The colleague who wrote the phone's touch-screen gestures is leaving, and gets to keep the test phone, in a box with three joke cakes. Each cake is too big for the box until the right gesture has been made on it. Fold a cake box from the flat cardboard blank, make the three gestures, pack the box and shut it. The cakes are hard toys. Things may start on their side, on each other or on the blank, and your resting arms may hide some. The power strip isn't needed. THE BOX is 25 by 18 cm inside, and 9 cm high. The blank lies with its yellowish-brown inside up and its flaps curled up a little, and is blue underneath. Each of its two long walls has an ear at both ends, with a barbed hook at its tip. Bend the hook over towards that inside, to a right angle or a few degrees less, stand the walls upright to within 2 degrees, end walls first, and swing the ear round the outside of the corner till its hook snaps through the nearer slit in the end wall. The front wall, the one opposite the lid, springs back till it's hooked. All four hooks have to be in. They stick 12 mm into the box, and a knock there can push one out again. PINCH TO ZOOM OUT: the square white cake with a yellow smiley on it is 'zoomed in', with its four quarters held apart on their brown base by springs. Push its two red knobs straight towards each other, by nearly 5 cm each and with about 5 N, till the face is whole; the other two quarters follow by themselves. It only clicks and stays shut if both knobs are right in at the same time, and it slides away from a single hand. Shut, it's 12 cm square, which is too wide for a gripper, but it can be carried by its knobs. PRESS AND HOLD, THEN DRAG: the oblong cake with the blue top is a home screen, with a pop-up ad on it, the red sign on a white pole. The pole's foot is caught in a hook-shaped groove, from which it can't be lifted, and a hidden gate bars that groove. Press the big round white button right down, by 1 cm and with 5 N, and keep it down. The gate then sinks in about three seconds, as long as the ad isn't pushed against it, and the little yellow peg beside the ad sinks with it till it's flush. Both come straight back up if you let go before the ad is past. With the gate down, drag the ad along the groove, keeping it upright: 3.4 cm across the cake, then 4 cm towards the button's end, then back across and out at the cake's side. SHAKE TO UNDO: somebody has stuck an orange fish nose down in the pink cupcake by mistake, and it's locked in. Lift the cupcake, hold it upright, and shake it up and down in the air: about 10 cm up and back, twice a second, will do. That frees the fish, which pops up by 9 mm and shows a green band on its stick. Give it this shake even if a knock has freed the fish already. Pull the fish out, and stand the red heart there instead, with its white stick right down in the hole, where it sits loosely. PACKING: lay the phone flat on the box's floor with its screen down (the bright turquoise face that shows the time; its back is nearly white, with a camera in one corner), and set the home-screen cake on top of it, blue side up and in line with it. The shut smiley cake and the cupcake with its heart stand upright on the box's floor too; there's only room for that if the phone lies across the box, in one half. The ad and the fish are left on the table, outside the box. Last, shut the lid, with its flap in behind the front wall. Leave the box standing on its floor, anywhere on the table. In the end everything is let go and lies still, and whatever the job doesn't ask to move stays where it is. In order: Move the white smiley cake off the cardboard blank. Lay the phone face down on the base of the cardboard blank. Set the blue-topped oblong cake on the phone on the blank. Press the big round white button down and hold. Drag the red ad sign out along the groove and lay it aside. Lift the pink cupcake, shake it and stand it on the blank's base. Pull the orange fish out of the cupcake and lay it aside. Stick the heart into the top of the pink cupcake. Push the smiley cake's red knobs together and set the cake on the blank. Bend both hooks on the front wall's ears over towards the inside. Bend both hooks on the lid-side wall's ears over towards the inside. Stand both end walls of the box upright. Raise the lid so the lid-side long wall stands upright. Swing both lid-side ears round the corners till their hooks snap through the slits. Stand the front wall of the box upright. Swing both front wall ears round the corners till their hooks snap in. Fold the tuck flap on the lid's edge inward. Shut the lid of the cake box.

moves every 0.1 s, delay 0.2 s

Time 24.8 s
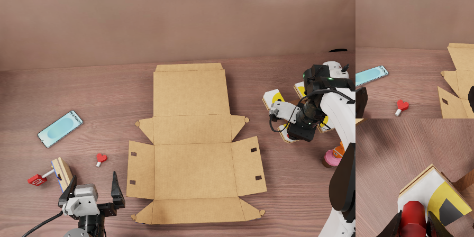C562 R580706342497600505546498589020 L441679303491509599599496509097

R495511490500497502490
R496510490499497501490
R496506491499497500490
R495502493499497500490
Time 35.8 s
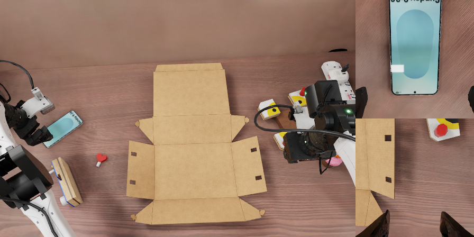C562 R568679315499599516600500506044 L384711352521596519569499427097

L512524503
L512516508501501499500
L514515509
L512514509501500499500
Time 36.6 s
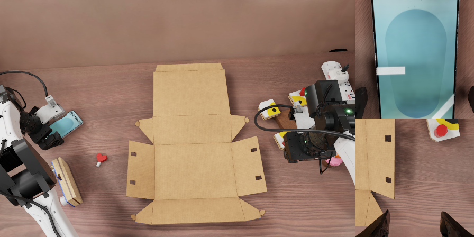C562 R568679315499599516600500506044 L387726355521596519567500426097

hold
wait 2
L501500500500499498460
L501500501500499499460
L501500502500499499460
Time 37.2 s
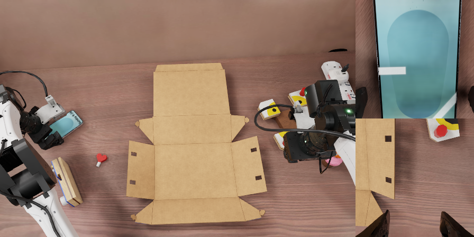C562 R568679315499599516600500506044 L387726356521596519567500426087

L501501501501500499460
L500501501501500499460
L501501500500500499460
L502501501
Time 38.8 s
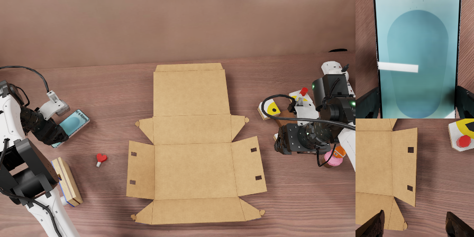C562 R562678320476596517597523503056 L400717350536593510571480433070

R458502507496502538506 L583444488493482469490
R458503504495502539509 L584444487493482468490
R459502505495502539506 L584445488493482467490
R459498505495502539509 L584445488492482467490
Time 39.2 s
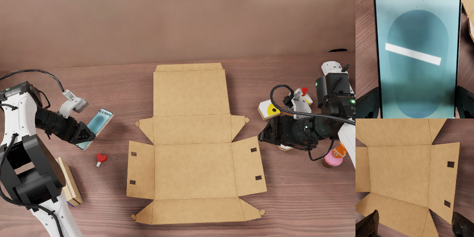C562 R552678325448583521585553502067 L425707344560580505570451448070

R459496504494501539506 L583444488492481466490
R458496502493500539509 L584444485490481465490
R457496499492499539506 L584442482488482463490
R457495496490498539508 L583440479484483461490
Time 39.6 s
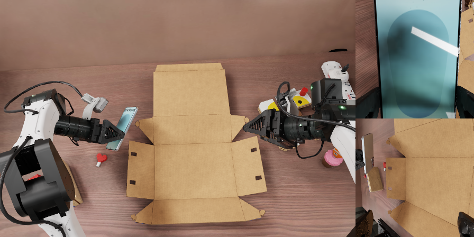C562 R542677331425561525563578503077 L451698340579561510560428465070

R458494492487497538506 L581440475480484460490
R465495489483497535507 L577442470473485459490
R470498486478496532505 L575448468467486459490
R478504485475496526505 L570457467465488462490
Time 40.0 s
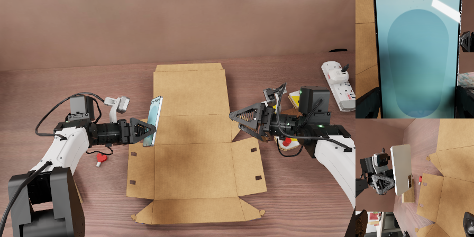C562 R530674338409527531533593516087 L475686339590535526542415468070

R484514487471496521500 L567461465464490463490
R488518491472496515500 L557464469466491468490
R491516494477497511500 L544469476469491473490
R493515493482497507500 L523480488472492482490
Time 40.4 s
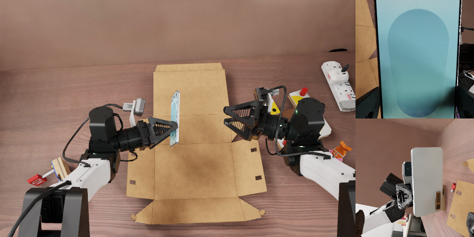C562 R523668338404504529510598519093 L490679336594516530524406476070

R496515493486498504500 L505489501480492490490
R497516493489498502500 L498488505492493495490
R497515493492498501500 L497487504499495497490
R497515493494498500500 L497487502503496498490
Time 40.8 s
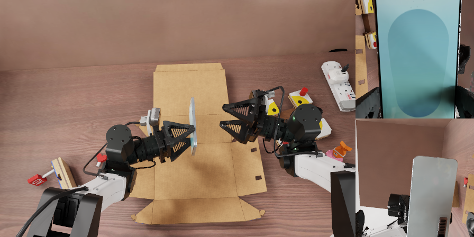C562 R521668338404499527500600505093 L502675329595504531503400504070

R497515492495498500500 L498487501504497498490
R497515492495498499500 L498487501505497499490
R497515492495498499500 L498488501505497499490
R497514493496498499500 L498488500505497499490
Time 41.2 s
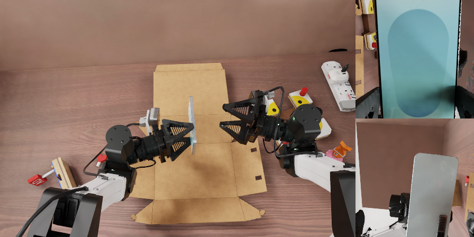C562 R521668338404499527499600502093 L501674330595503532501400507070

R497512492498498500500 L498489500505497499490
R497512492498498500500 L498489500505497500490
R497513493497498499500 L498488501505497500490
R497515493495498499500 L498488501505497500490
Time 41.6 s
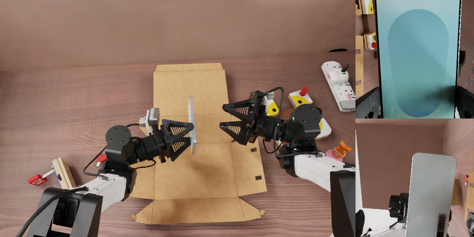C562 R521669338404499527499600502093 L501674330594503533501400507070

R497514493496498499500 L497487501506497499490
R497512493498498499500 L498487501506497499490
R497512493498498499500 L498487500506498500490
R497512493498498499500 L498488500506498500490
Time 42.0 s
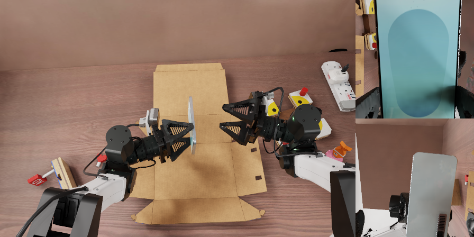C562 R521669337404499527499600500093 L501674330594504533501400508070

R497512493498498499500 L498488500506498500490
R497512493498498499500 L498487500506497500490
R498511494 L498487501506497500490
R498508496 L498487501506497500490
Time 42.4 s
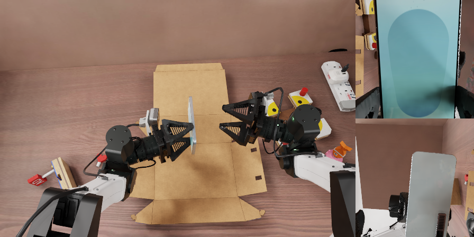C562 R521670337404499527499600500093 L501674330594504533501400508070

R499505498 L498487500506498500490
R499504498 L498487500507498499490
R500504498 L498487500507498499490
R500504498 L498487500506498500490
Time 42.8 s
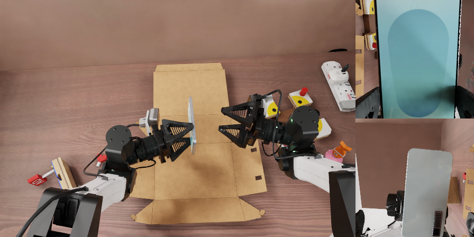C562 R521671336404500526500600499093 L501674330594504533501400508070

R500504498 L498489500505497500490
R500504498 L498489500505497500490
R500504498 L498487500506498500490
R500503499 L498487500506498500490
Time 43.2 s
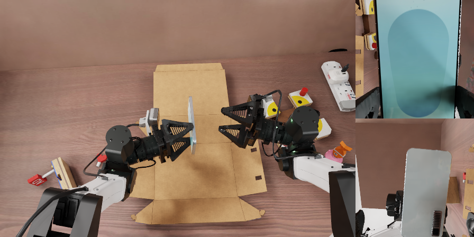C562 R521671336404500526500600499093 L501674330594504533501400508070

L498487500506498500490
L498487500507498500490
L498487501507497499490
L498487501507497500490
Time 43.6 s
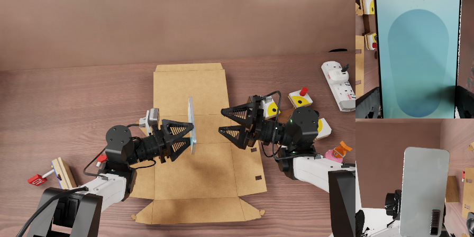C562 R521672336403500526500600498093 L501674330594504533501400508070

L498487501506497500490
R492504502498500501500 L498488500506498500490
R483509505496500501500 L498487500506498500490
R473509508494501502500 L498487500506498500490
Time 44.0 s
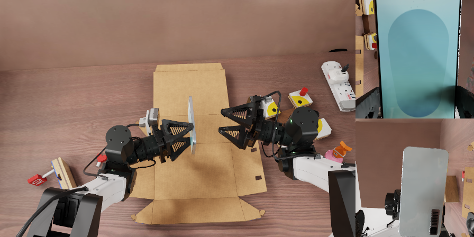C562 R521672336403501526500600498093 L501674330594504533501400508070

R470505513494504502500 L499487500506498500490
R473498517496506503500 L499487500506498500490
R477494519498506503500 L498487501507497500490
R481492520499506502500 L498486501507497499490
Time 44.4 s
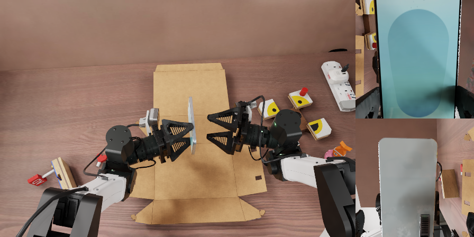C562 R513678334402502522500600492093 L501674330594504533501400508070

R483491518499506502500 L498486501507497499490
R484490517500505502500 L498487500506498500490
R484491516500505502500 L498488500505498500490
R486492515500504501500 L498488500506498500490
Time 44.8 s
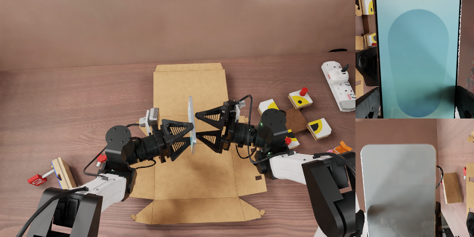C562 R504679337403502523500599490093 L501674330594503533501400508070

R487491514500504501500 L498487500507498499490
R495489512501504501500 L498486500507498499490
R501489508503503501500 L499487499506498500490
R503490507502503501500 L499488499505498500490
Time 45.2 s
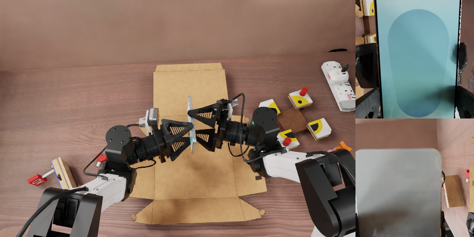C562 R500679338403502524500599489093 L501674330594504534501400508070

R502490507502503501500 L498488500506498500490
R502490507502503501500 L498487500506498500490
R502490507502503501500 L498487500506498500490
R502490507502503501500 L499487500507498500490
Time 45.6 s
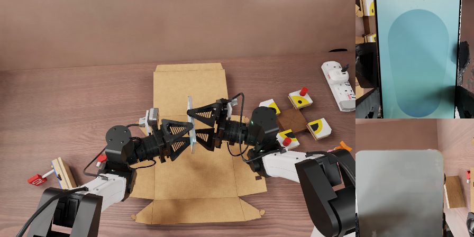C562 R500678338403502524500599489093 L501674330594504534501400508070

R502490507502503501500 L499486500507498500490
R502490507502503501500 L498487500507498500490
R501490505502502501500 L498487500507498500490
R501491504 L498486500507498500490
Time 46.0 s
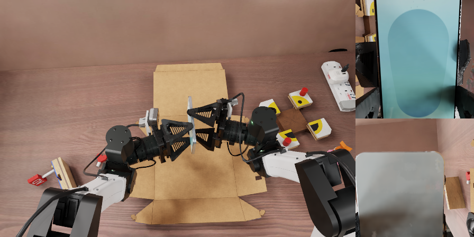C562 R500678339403502526499599489093 L501675330594504534501400509070

R501492503 L498486500507498500490
R500492502 L498486500507498500490
R500492502 L499486500507498500490
R500492502 L499486500507498500490
R500492502 L499489500506498500490
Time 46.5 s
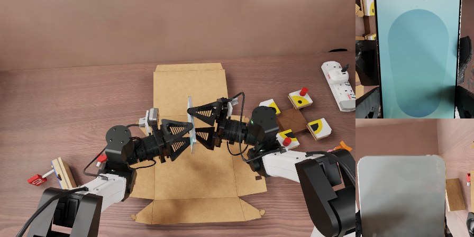C562 R500678339404502526499599489093 L501674330594504534501400508070

R500492501 L498490500505499500490
R501492502 L498490500505499500490
R501493502 L499490500505499500490
R500493501 L499490500505499500490
R500493501 L499490500505499500490
R500493501 L499490500505499500490
R500493501 L499490500505499500490
R500493501 L500490500505499500490
R500493501 L500491500505499500490
R500495500 L499493500504499500490
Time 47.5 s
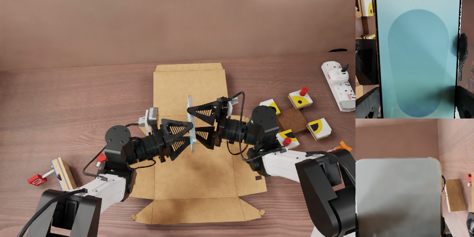C562 R500678340404502527499599490093 L501673330594503534501400507070

R500497500 L499494500504499500490
R501497500 L499494500503499500490
R501497500 L500494500503499500490
R500497500 L499494500503499499490
R500498499 L499495500503499499490
R500498499 L499495500503499500490
L500496500
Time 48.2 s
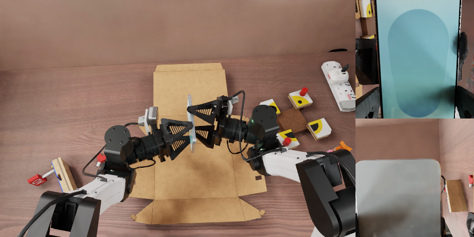C562 R500677340404501527499600491093 L501672330594503534501400505070

L500496500
L499496500
L499496500
L499496500
L499496500
L500496500
L500497500
L500498500
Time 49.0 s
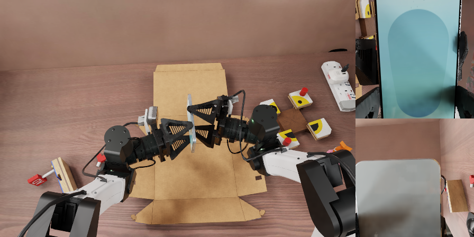C562 R500676340404501527498600491093 L501672330594502535501400504070

R500502500 L499498500
R501502500
R500502500500500500460
R500502500500500500460
R500506500498500500460 L500494501503500499490
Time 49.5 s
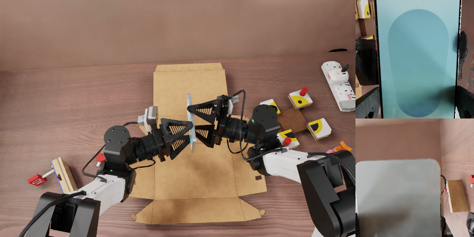C562 R500676340404501527498600491093 L501672330594502535501400504070

R500507500498500499460 L500494502503500499490
R500507500498499499460 L500494502
R500507500498500499460 L501494502
R500507499 L501495501
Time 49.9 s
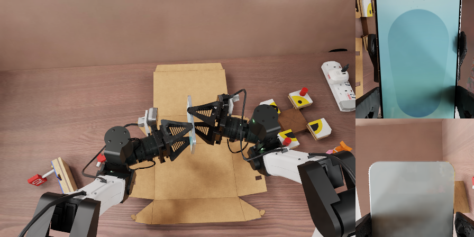C562 R500674340404500527498600493071 L501673329594503534501400505070

R500507500 L500495502
R500507500 L500495502
R500508500 L500495502
R500508500497499500490 L501495502
R500508500497499500490 L500495502
R499508499497499499490 L500495502
R499508499497499499490 L500495502
R500508500 L501495501
R500508500 L501495501
R499508500 L500495502
R499508499 L500495502
R500508500 L500495502
R500508500 L501495502502500499526
R499508499 L501495502502500499526
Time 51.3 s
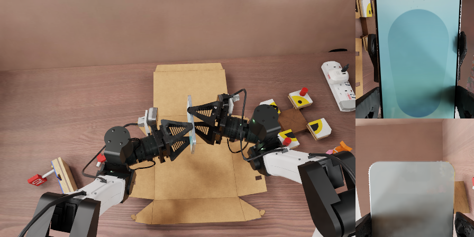C562 R500674340404500527498600493071 L501673329594503534501400505070

R499508499 L500496502501500499521
R499505499 L500504502
R500506499 L501504502497500500500
R500505500 L501504502497500500500
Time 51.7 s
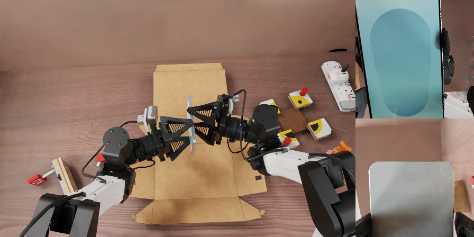C562 R500675340404501527498600492071 L501670329594501535501400500095

R500506499 L500504502497500500500
R499506499 L500504502497499500500
R499505499 L500504502497500500500
R499505499 L500504502497500500500
R500505499 L500504502497500500500
R500505500 L501504502497500500500
R499505499 L501504502497500500500
R499506499 L501504502
R499505499 L500504502497499500500
R500505499 L500504502497499500500
R500506499 L500504503
R499505499 L500504503
R499505499 L500504503
R506505497 L489503498
R513506494 L479503493
R516508492499499497490 L460504484497500502500
R516508490500499494490 L444506477498500503500
R499503490506497485490 L440506475496501516500
R485498491513496477490 L443504476493501527500
R478498494520495469490 L443488480509505535500
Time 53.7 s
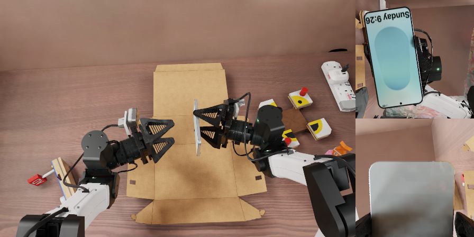C562 R505680339405509529503598481071 L486671327591507541503401511095

R473497497526493464490 L439484493520508541500
R474507500526492461490 L432502491512507546500
R477517504524493459490 L427514493508507549500
R479525506520493457490 L426519495504508549500
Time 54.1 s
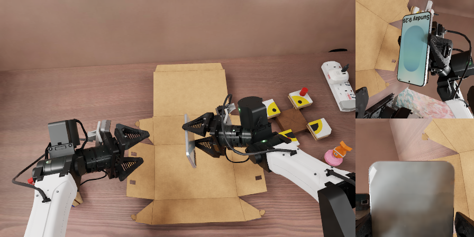C562 R499688333413543523539590478071 L469671318584541536529411535095

R481534507515495455490 L427521492497506547500
R483538508513496455490 L428520488492503545500
R485536508512497456490 L427519485488501544500
R485530509512498457490 L428518482485498542500
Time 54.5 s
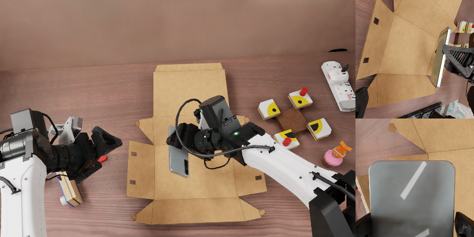C562 R492696328439576522576564492071 L448671314557575534568434532095

R485526509512499458490 L429516481484497541500
R487522510511500464490 L437514482484496535500
R490519511510500469490 L445512483485496530500
R495513512508501478490 L458511486487496522500
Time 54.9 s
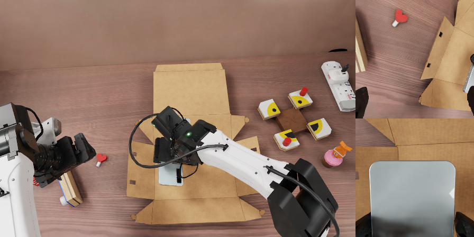C562 R487705326473594523596528499071 L431673310524593527586467538095

R496509512507502484490 L469510488490497516500
R497505509506502491490 L479508493492498510500
R497504507504502495490 L487508496494498505500
R498504504503501497490 L492508497495499502500
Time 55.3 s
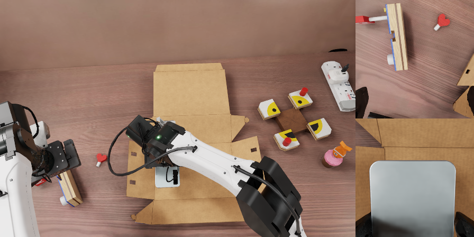C562 R485710327501596529600499502071 L418674306497598518590495542095

R497505504 L495508499496499500500
R497506502 L496508499497499500500
R496506502 L496508499497499499500
R496507502 L497508499496499499500
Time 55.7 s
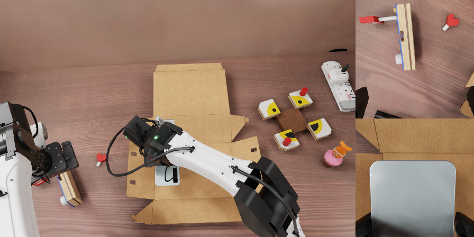C562 R485709328503595532600497500071 L416674305493598516590499543095

R496507501 L497508499496499499500
R496507501 L497508499496499499500
R496507501 L497508499496499499500
R496507501 L498508499496499499500
R496507501 L498508499497499499500
R496505501 L498508499497499498500
R496502502 L498508499496499498500
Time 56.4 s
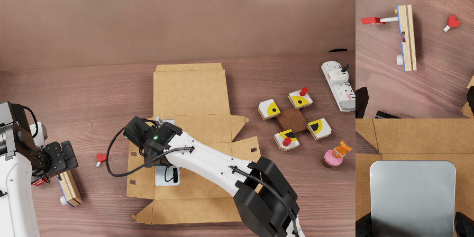C562 R485710328504595532600496500071 L416674305492598516590500543095

R497499502 L498508499496499498500
R498499502 L498508499497499498500
L498508499497499498500
L498508499497499498500
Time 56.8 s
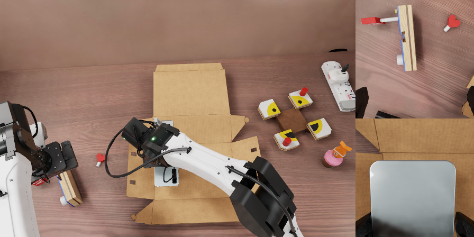C562 R484711328504595532600495501070 L416674305492598516590500543095

R499512498499500500490 L498508499496499498500
R500524495 L498508499497499498500
R502533492 L499507499497499498500
R508540487496500496490 L499507499497500499500
R511536489496500496490 L499507499497500499500
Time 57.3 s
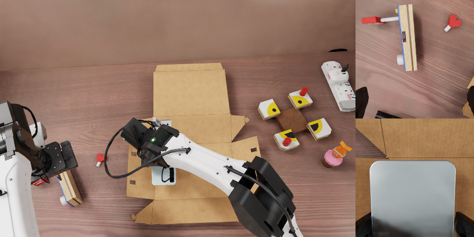C562 R483713329502594534600498500070 L416674305492598516590500543095

R512530492496500496490 L500507499497500498500
R513523494497500497490 L500507499497500499500
R513520495497500498490 L500507499497499499500
R510510498498500499490 L499507499497499498500
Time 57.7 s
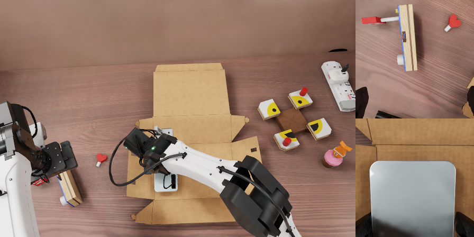C562 R484722327503594533600496501070 L416674305492598516590500543095

R506500499499499500490 L499507499497499498500
R504497500 L500507499497500499500
R504498500 L500507499497500499500
R504498500 L500507499497499498500
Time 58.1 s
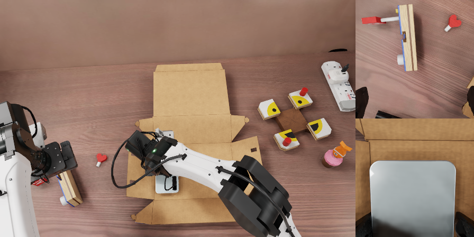C562 R484724326504595532600496501070 L416674305492598516590500543095

R504498500 L500507499497499498500
R504498500 L500507499497500499500
R504498500 L500507499497500499500
R504498499 L500507499497500498500
R504498499 L500507499497500498500
R503497499 L500507499497500499500
R503497499 L500507499497499499500
R503497499 L500507499497499498500
R503497499 L500507499497499498500
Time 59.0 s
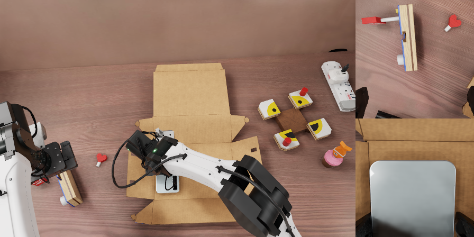C562 R485724327503595532600496501070 L416674305492598516590500543095

R502497499 L500507499497499499500
R501497499 L500507499497499499500
R500497499 L500507499497499498500
R500497499 L500507499497500498500
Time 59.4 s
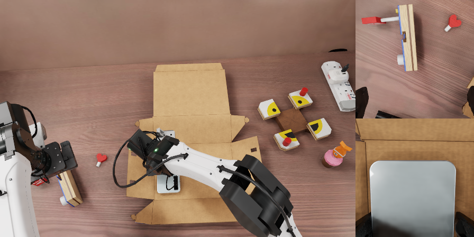C562 R485724327503595532600496501070 L416674305492598516590500543095

R500497499 L500507499497500499500
R500497499 L500507499497499499500
R500497499 L500507499497499498500
R499497500 L500507499497499498500
R499497500 L500507499497499498500
R499497500 L500507499497499498500
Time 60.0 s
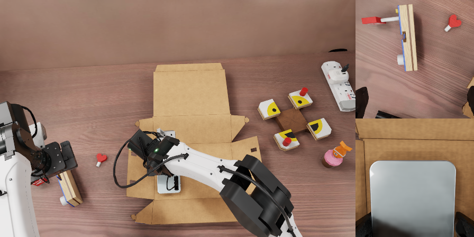C562 R486724326503595532600496502070 L416674305492598516590500543095

R499497500 L500507499497499499500
R499497500 L500506499
R499497500 L500504499
R499497500 L500504499
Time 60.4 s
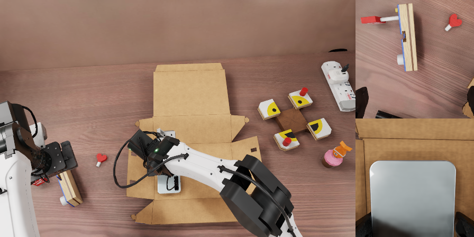C562 R486724326503595532600496502070 L416675305493599515590500543095

R499497500 L500504499
R499498500 L500503499
L500503499
L500503499
L500503499
